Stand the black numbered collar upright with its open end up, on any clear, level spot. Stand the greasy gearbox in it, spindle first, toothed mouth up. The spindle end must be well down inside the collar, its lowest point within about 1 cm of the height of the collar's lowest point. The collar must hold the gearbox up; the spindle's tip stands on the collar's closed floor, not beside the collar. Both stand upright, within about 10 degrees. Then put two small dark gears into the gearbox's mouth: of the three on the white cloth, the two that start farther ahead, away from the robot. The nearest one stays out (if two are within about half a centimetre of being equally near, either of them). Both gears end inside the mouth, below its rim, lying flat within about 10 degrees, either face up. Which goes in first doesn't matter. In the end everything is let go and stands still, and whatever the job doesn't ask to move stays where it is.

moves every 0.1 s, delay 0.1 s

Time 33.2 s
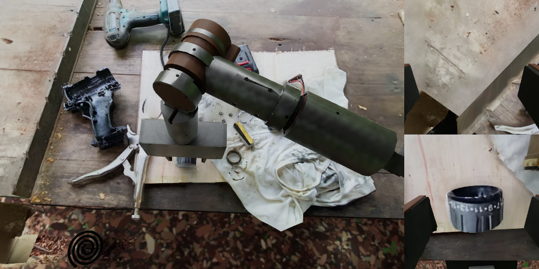C566 R495635298500600504600500494066e567563269 L383610306499596528575482564072e414592239

R499493503482501502500
R499495502490500501500
R499498501
hold
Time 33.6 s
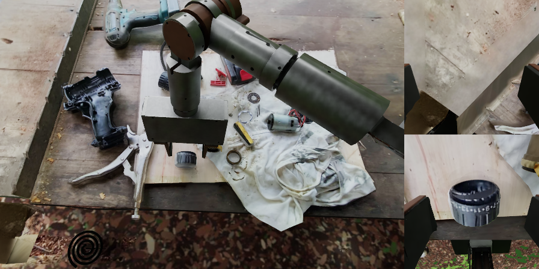C566 R494633299498599485600501494066e562557271 L383610306499596528575482564072e414592239

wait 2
R499505500
R499510499500498500500
R499511498500497500500
R498512498501497500500
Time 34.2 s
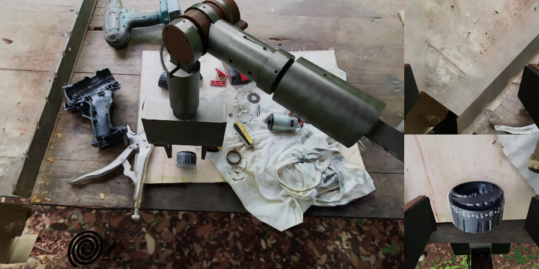C566 R494635299498599485600501495066e561557270 L383610306499596528575482564072e414592239

R499512498501497500494
R500512498500498500494
R500512500
R499512500
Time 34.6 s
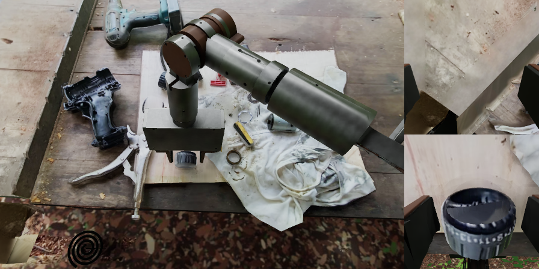C566 R494641299499599486600501499061e560558268 L383610306499596528575482564072e414592239

R499506499500500500493
R500501499500500500493
R500500500500500500486
R500500500500500500486
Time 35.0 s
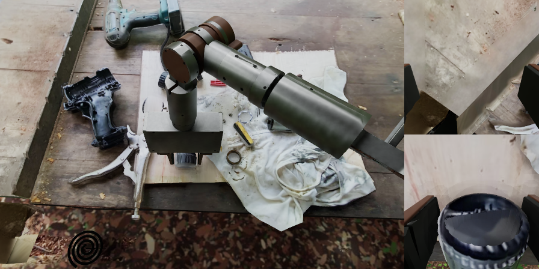C566 R493643298499599486600501499053e559558268 L383610306499596528575482564072e414592239

R500500500500500500486
R500500500500500500493
R500500500500500500493
R500485500500500500493
